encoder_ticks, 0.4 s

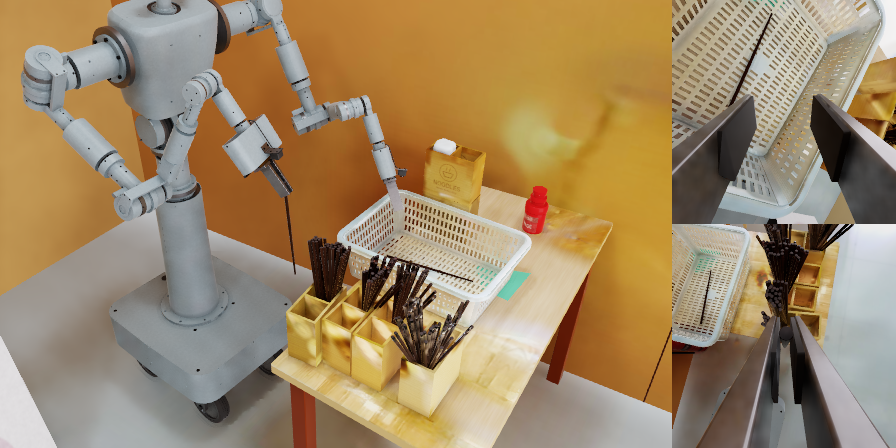R joints 161 -96 -99 -93 10 117 2, 618 -148 442, 54 18 -83, 28 -96 -2, 7. L joints -127 -88 123 -96 -5 86 -75, 686 250 229, 51 -13 -85, 54 -73 43, 45. Base. Camera 1578 -1118 1272, -52 64 -56, 77 64 0
3876,961,922,993,2163,3382,2075,7,608,1050,3443,953,1990,3030,1190,45,0,0,2048

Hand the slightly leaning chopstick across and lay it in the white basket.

3827,886,863,971,2116,3318,2121,0,613,965,3370,823,1961,3140,1051,45,0,0,2048
